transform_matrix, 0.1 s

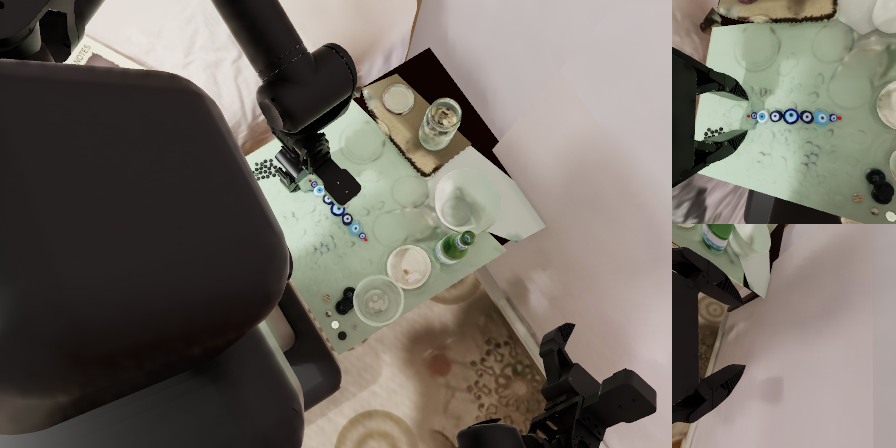R 469 -337 159, 78 22 -59, 27 -96 0, 94. L 238 176 16, 0 0 -100, -98 -19 0, 52. Camera 137 -102 986, 10 17 -98, 85 -52 0
right matrix: 0.566 0.270 0.779 0.469 0.156 -0.963 0.220 -0.337 0.810 -0.002 -0.587 0.159; gripper: 0.094
left matrix: 0.186 -0.983 0.000 0.238 -0.983 -0.186 0.004 0.176 -0.004 0.000 -1.000 0.016; gripper: 0.052

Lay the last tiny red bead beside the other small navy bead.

left matrix: 0.186 -0.983 0.000 0.238 -0.983 -0.186 0.004 0.176 -0.003 -0.001 -1.000 0.016; gripper: 0.085
